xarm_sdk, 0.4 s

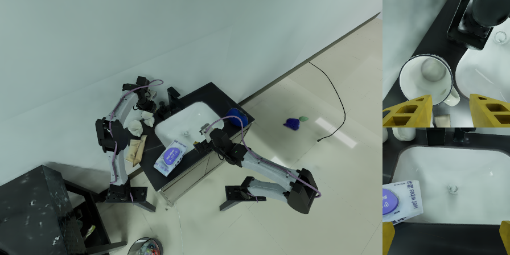R 247 -95 185, 68 45 -57, 60 -80 8, 94. L 458 221 158, 28 -9 -96, -30 -95 0, 34. Camera -166 -16 943, 53 -1 -85, -1 -100 1
right.set_servo_cartesian([246.9, -94.6, 184.9, 171.6, -54.7, 43.9])
right.set_gripper_position(850)
left.set_servo_cartesian([457.9, 221.3, 158.4, 180.0, -17.1, -17.6])
left.set_gripper_position(308)

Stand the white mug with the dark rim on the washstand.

right.set_servo_cartesian([254.7, -31.5, 187.7, 178.9, -69.3, 39.2])
left.set_servo_cartesian([461.9, 219.7, 161.7, 180.2, -17.8, -17.1])
left.set_gripper_position(298)
